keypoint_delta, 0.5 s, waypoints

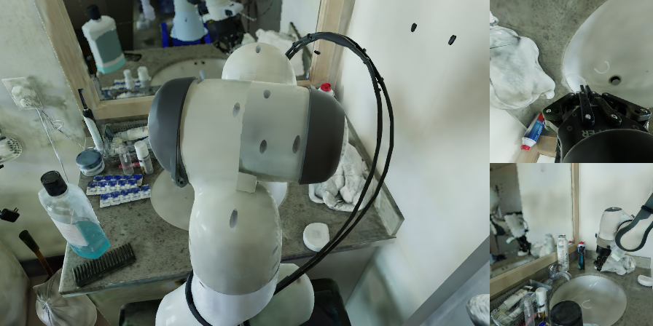R 60 794 719, 18 95 25, -98 18 1, 7. Camera 867, 0 74 67, 100 0 0

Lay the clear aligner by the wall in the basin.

R426629478470504510490502492
